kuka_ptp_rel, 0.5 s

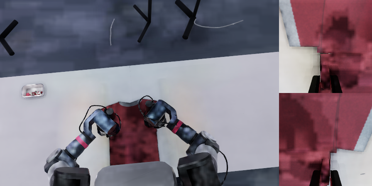R joints -42 -26 36 -90 -30 89 -47, 307 -126 26, 0 0 -100, 6 -100 0, 12. L joints -38 31 -37 -97 31 90 38, 288 141 29, 0 0 -100, 7 -100 0, 12. Camera 1 -30 1305, 37 -2 -93, -10 -100 -2

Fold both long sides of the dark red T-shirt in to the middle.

R: PTP_REL {A1 1.48, A2 -2.41, A3 -1.69, A4 -0.70, A5 -4.66, A6 -3.85, A7 -2.61}
R: GRIP(7.8)
L: PTP_REL {A1 -9.91, A2 -3.43, A3 -3.79, A4 -6.58, A5 2.03, A6 16.38, A7 -10.76}
L: GRIP(8.0)
